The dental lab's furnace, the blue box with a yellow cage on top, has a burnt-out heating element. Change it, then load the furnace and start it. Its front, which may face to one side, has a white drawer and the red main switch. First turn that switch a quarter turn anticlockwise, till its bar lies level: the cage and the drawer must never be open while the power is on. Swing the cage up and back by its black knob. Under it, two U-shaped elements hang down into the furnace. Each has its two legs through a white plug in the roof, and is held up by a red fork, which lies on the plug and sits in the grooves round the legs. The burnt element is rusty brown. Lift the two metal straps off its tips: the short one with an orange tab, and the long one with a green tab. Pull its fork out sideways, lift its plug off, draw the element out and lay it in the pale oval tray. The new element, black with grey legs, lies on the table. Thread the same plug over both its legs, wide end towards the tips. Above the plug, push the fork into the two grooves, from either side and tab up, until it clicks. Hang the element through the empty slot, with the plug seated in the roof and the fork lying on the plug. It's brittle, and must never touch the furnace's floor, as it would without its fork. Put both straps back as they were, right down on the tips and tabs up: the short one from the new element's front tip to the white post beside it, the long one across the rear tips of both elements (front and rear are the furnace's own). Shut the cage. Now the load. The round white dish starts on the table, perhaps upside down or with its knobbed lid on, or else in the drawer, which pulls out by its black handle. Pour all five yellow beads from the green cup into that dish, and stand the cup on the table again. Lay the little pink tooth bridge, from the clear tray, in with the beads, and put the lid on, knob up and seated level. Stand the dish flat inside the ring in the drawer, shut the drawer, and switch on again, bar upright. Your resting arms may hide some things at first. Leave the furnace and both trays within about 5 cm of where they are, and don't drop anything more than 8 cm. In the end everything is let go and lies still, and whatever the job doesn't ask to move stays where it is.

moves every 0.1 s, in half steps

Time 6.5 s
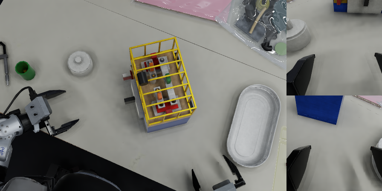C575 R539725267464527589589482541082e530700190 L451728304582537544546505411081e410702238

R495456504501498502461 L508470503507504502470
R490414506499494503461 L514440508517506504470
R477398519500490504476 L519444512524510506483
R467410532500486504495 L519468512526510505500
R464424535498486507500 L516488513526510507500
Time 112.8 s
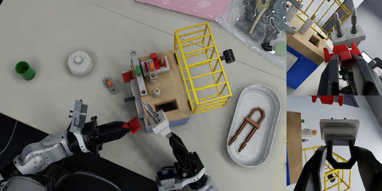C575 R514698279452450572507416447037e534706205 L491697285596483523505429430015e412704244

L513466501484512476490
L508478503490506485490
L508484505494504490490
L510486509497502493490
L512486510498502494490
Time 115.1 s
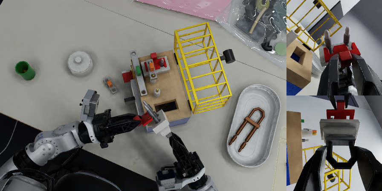C575 R514698279452450572507416447037e534706205 L498690288595474518492424435015e418708252

L508502505
L508500505
L511498506
L511498506
L511498506
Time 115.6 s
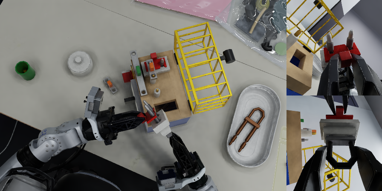C575 R514698279452450572507416446037e534706205 L500690289595475518492424435015e420709254

L512498508
L509498507
L505500502
hold
hold
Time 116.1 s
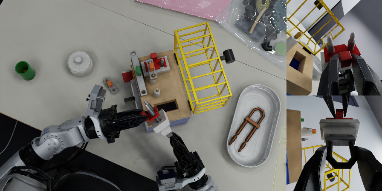C575 R514698279453450572507416446037e534706205 L501690290595475518492424435015e421709255

hold
L503500501500500500537
L501500502500500500537
L500500500500500500528
L500500500500500500509
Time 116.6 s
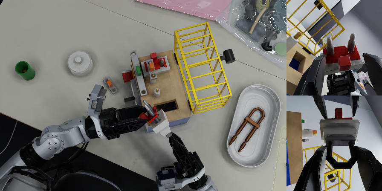C575 R514698279452450572507416447037e534706205 L501690290595475518492424436050e421709255

hold
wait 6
L473508495
L447514490
L454508492
R497494503494492511490 L478490498506502500500
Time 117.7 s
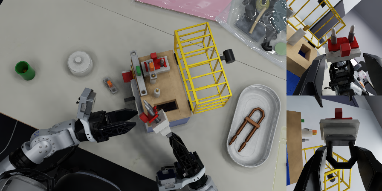C575 R514698279452450572508416447037e535706205 L495692289595476518493424436050e416707252

R494490507487484522490 L493484503511506500500
R492486507482478531490 L495488504510508505500
R495486508480478531490 L495490504510510505500
R495486508480478531490 L496492506508510505500
R497486508481478533490 L494492507508510505500
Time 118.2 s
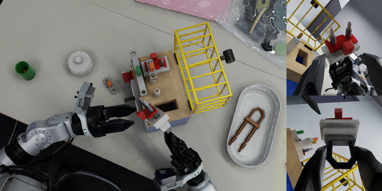C575 R512695281452449571532414460037e536705208 L494689290597477510490429430050e414704257

R497486508481476533490 L494492507508508505500
R497486508481476533490 L494492507510508505500
R495486508481476533490 L495490508510508505500
R497486508480476531490 L495492508510508505500
R497486508480476531490 L493492509508508505500
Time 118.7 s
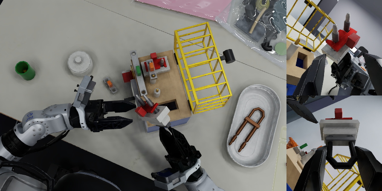C575 R511692282452448570557420480037e538705211 L494687291598480501488435425050e414701262

R497484508481478533490 L493492509508508505500
R495484508482478532490 L493490509510508505500
R497484508482476532490 L494490511510508505500
R497486508482476532490 L494490511510508505500
R497486508481476533490 L494490511510508505500
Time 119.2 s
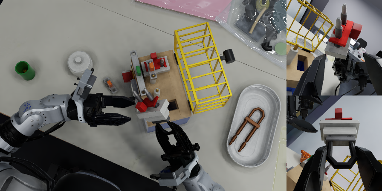C575 R509689284453446570576435502037e541704214 L493685291598484492484440422050e413698267

R497484508482476532490 L492490512510508505500
R497484508482476531490 L492490512511508506500
R498488505489486521490 L494494511508504505500
R501494502495494510490 L495498508
R499494498 L495500508
